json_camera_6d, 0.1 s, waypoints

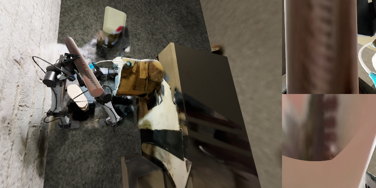R -284 -130 566, -14 -60 -78, 83 -50 24, 87. L -325 -181 611, 96 -26 -12, 23 42 88, 55. Camera 1336, 39 -22 -89
{"right": {"position": [-0.284, -0.130, 0.566], "rotation": [0.534, 0.623, -0.572, 0.835, -0.496, 0.239], "gripper": 0.087}, "left": {"position": [-0.325, -0.181, 0.611], "rotation": [0.180, 0.869, -0.461, 0.225, 0.420, 0.879], "gripper": 0.055}}

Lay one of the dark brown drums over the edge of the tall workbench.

{"right": {"position": [-0.286, -0.129, 0.566], "rotation": [0.538, 0.620, -0.571, 0.831, -0.502, 0.239], "gripper": 0.045}, "left": {"position": [-0.325, -0.182, 0.611], "rotation": [0.177, 0.869, -0.463, 0.224, 0.423, 0.878], "gripper": 0.015}}
